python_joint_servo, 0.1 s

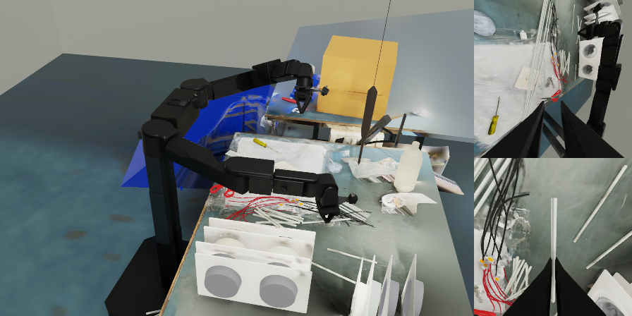R joints -86 19 84 -26 -86 14 82, 784 -251 96, 10 8 -99, 35 -94 -4, 4. L joints 93 -45 -65 87 123 45 -83, 605 179 301, 5 -66 -75, -7 -75 66, 25. Torso joints 14. Base. Camera 789 -1474 1176, -23 79 -56, 96 27 0
right.servo_j([-1.505, 0.323, 1.474, -0.445, -1.508, 0.239, 1.437])
right.gripper.move(0.004)
left.servo_j([1.628, -0.778, -1.132, 1.512, 2.141, 0.789, -1.450])
left.gripper.move(0.025)
torso.move(0.014)
base.move(0.000, 0.000, 0.000)

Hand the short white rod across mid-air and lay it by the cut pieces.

right.servo_j([-1.463, 0.280, 1.502, -0.322, -1.476, 0.310, 1.364])
right.gripper.move(0.000)
left.servo_j([1.628, -0.779, -1.132, 1.512, 2.141, 0.789, -1.450])
left.gripper.move(0.026)
